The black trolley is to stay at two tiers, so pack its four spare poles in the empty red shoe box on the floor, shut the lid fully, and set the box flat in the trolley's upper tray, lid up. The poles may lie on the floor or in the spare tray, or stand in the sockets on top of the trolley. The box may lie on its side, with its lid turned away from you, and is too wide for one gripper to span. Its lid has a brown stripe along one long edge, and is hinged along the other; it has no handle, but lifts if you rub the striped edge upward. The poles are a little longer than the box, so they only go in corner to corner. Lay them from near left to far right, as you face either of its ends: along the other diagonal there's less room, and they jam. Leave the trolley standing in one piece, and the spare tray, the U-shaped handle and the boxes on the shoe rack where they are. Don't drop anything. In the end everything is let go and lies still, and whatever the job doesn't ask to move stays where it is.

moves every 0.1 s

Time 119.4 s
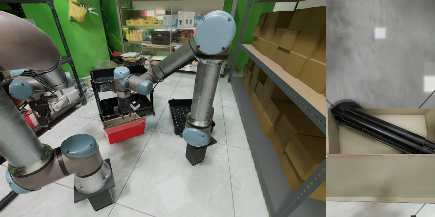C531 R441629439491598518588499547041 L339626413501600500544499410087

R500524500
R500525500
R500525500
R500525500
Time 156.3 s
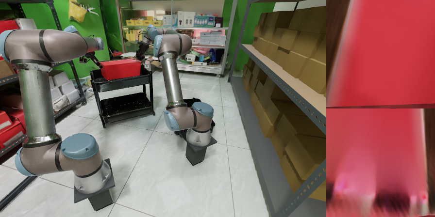C531 R439581586451587491447479582000 L375581544529587541554520418000

R496523498 L502522501
R496523497 L502522501
R496523497 L502522501
R496523497 L502523501
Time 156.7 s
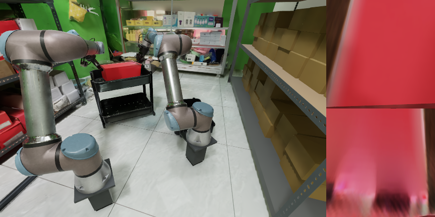C531 R439587586451587491447479582000 L375586544529587541554520418000

R496522497 L502522501
R496520497 L502520501
R496519497 L502519501
R496517497 L502516501
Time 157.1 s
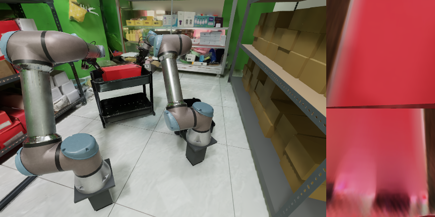C531 R439592586451587491447479582000 L375592544529587541554520418000

R496514497 L502514501
R496511497 L502510501
R496509497 L502508501
R496506497 L502505501
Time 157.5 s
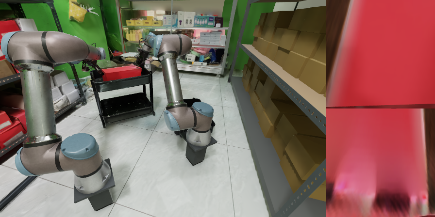C531 R439595586451587491447479582000 L375595544529587541554520418000

R496504497 L502503501
R499502499 L499500499
R502500502 L496499497
R505499504 L493497494
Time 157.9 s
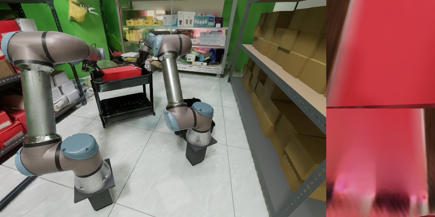C531 R439596586451587490447479582000 L375596544530586541554520418000

R509497506 L490496492
R510491506500500500518 L490490492500500500518
R510486504500500500518 L491484492500500501518
R508482502500500500518 L493479492500500500518
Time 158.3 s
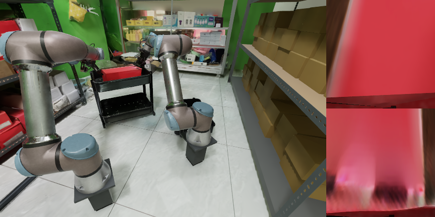C531 R441594587451587490446479582005 L373594542530586540554520418005

R506483501500500500518 L495480494501500501518
R506480501500500500524 L495478494501500500524
R506477500500500500517 L496477495501500500517
R506475500500500500517 L496475494500500500517
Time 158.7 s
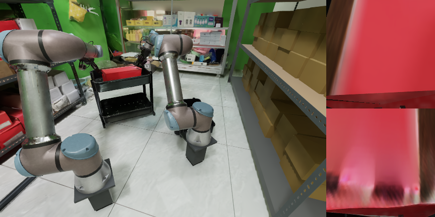C531 R443591588451587490446479582023 L372590541530586541554520418023

R505478500500500500517 L497477495500500500517
R505477500501500500524 L497477495500500500524
R505477500501500500517 L497476495500500500517
R506475500501500500517 L497475494501500500518
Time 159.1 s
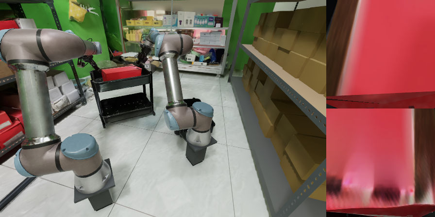C531 R444586588451587490446479582041 L371585540530586540554520418040

R505478500501500500517 L497477495501500500518
R506477500500500500524 L497477494501500501524
R506477500500500500517 L496476494500500501517
R506475500500500500518 L496475494500500501517
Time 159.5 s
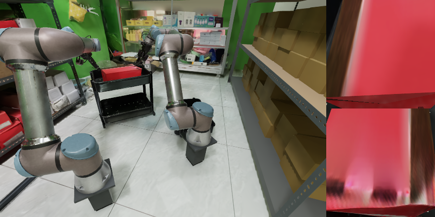C531 R445581588451587490446479582052 L371581539530586541554520418052

R505478499500500500518 L496477495500500500517
R505478499500500500524 L496477495500500500524
R505478499500500500517 L496476495501500500517
R506477500501500500517 L497475494501500500517
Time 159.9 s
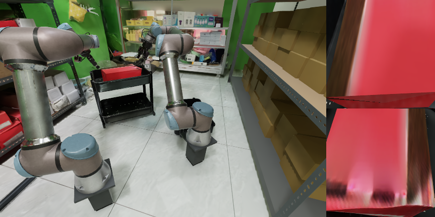C531 R447576588451587490446479582070 L370576538530586540554520418070

R505479500501500500517 L497477495501500500517
R504485500501500500506 L498482496500500500507
R503489500 L498488497
R502493500 L499492498
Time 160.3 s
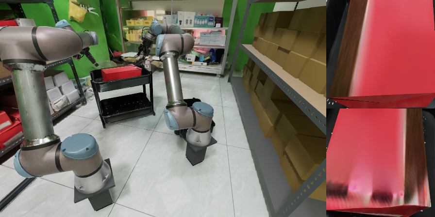C531 R448572588451587490447479582087 L370572537530586541554520418087

R501495500 L499494498
R501496499 L499495499
R500497499 L499496499
R500497499 L499496499
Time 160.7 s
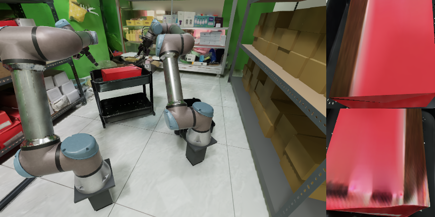C531 R448571588451587490447479582087 L370571537530586540554520418087

R500498499 L499498499
hold
hold
hold
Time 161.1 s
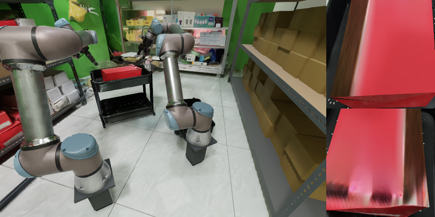C531 R448571588451587491447478582087 L370570536530586541554520418087

hold
hold
hold
hold
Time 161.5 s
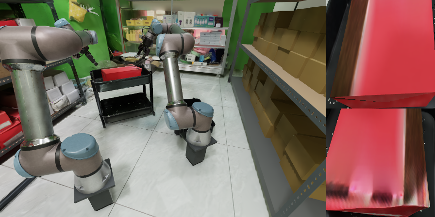C531 R448571587451587491447479582087 L370570536530586541554520418087

hold
hold
hold
hold
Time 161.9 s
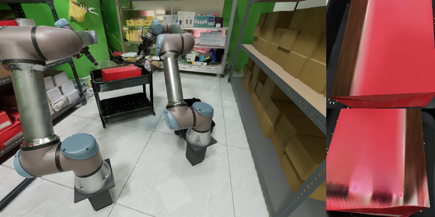C531 R448571587451587491446479582087 L370570536530586541554520418087

hold
hold
hold
hold
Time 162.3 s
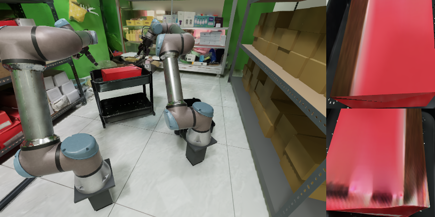C531 R448571587451587491446479582087 L370570536530586541554520418087

done
